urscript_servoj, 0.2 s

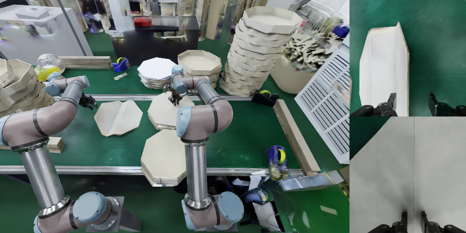R joints 97 -50 67 -106 -89 -25, 721 -75 111, -1 2 -100, -54 84 2, 23. L joints 109 -46 61 -89 -118 31, 667 545 121, -6 -53 -85, 10 84 -53, 53. Camera -116 -54 970, 63 -1 -77, 0 -100 1
servoj([1.6981, -0.8722, 1.1738, -1.8550, -1.5579, -0.4355]) # right
rq_move(188) # right
servoj([1.9007, -0.8042, 1.0590, -1.5548, -2.0590, 0.5330]) # left
rq_move(102) # left

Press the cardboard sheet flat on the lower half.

servoj([1.6964, -0.8659, 1.1828, -1.8645, -1.5603, -0.4364]) # right
